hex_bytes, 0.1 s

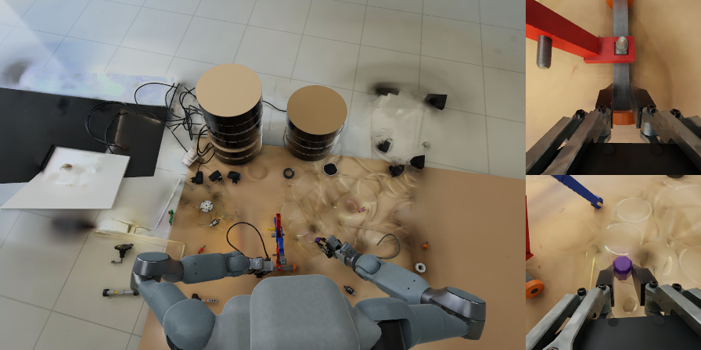R 256 1427 279, -51 71 49, 69 0 72, 21. L 31 1500 158, 51 86 3, 5 0 -100, 18. Camera 1517, 0 92 40, 100 0 0

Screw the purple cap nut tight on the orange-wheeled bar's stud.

82B72E81C84F8047B6FFF800800800800800800FFF
